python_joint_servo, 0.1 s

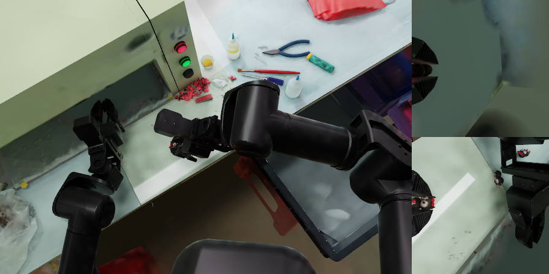R joints -62 -14 67 -107 -62 75 2, 373 155 51, 10 57 -81, 99 -17 0, 17. L joints 15 28 5 -122 38 29 30, 500 376 32, 90 25 -35, 26 -96 0, 17. Camera 147 -4 878, 29 10 -95, 1 -100 -10
right.servo_j([-1.087, -0.249, 1.168, -1.859, -1.077, 1.308, 0.026])
right.gripper.move(0.017)
left.servo_j([0.260, 0.497, 0.082, -2.131, 0.671, 0.507, 0.530])
left.gripper.move(0.017)

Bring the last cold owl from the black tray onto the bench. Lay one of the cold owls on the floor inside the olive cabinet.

right.servo_j([-1.182, -0.130, 1.326, -1.689, -0.978, 1.177, 0.177])
right.gripper.move(0.000)
left.gripper.move(0.000)
